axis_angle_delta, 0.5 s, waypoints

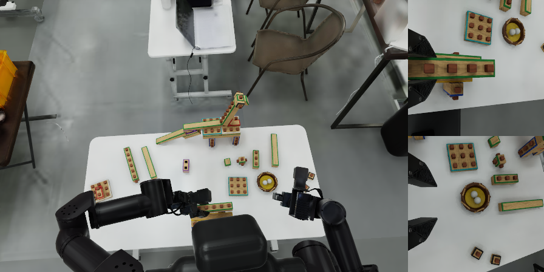R 311 -299 231, 34 -1 -94, -23 -97 -8, 47. L 298 27 183, 2 -50 -87, -100 -2 -1, 31. Camera 7 38 1464, 45 -2 -89, -7 -100 -1

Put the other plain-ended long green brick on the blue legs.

right position: 0.0 0.0 0.0; rotation: -0.25 -0.90 0.35 0.1; gripper: 4.7
left position: -4.2 -0.7 -2.6; rotation: 0.20 0.44 -0.88 1.5; gripper: 0.0
